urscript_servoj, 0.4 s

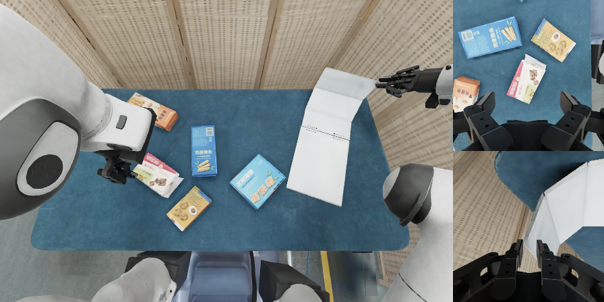R joints -13 62 -28 -54 75 107 17, 803 -488 178, 47 54 -69, -85 50 -18, 20. L joints 0 -41 0 -153 0 113 45, 336 252 329, 3 1 -100, -100 0 -3, 85. Camera 222 27 748, 35 5 -94, 15 -99 0
servoj([-0.2243, 1.0823, -0.4932, -0.9485, 1.3149, 1.8668, 0.3028]) # right
rq_move(196) # right
servoj([0.0047, -0.7234, -0.0037, -2.6661, 0.0086, 1.9742, 0.7879]) # left
rq_move(0) # left

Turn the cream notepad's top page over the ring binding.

servoj([-0.2243, 1.0798, -0.4897, -0.9529, 1.3206, 1.8809, 0.2962]) # right
